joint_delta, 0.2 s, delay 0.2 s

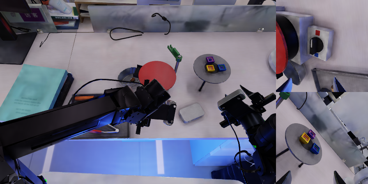R joints -4 43 20 13 -11 -52, 316 -288 201, 97 13 -21, 24 -62 75, 49. L joints -54 99 79 -41 -22 52, 294 -6 135, 51 -15 -85, -83 15 -53, 49. Camera -2 9 722, 51 2 -86, 4 -100 0

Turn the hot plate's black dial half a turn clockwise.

R500500500500500500501 L499499501501492500501
